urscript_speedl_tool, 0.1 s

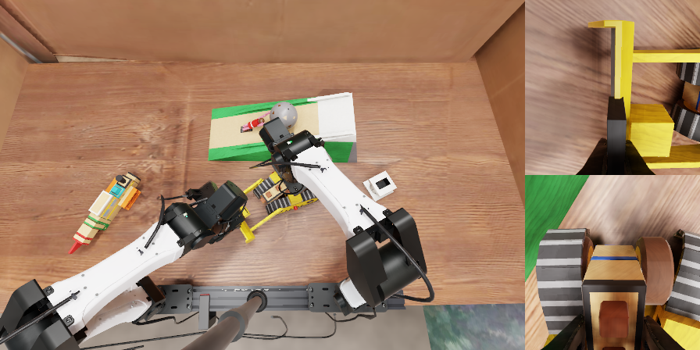R 81 754 252, 10 99 13, 57 5 -82, 31. L -79 758 143, 23 94 25, 79 -33 52, 8. Camera 850, 0 95 33, 100 0 0

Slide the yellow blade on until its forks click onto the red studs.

speedl(in_tool([-0.066, -0.001, 0.008, 0.00, -0.55, -0.07]), a=5) # right
rq_move(255) # right
speedl(in_tool([0.003, -0.076, -0.035, -0.06, -0.02, 0.00]), a=5) # left
rq_move(255) # left
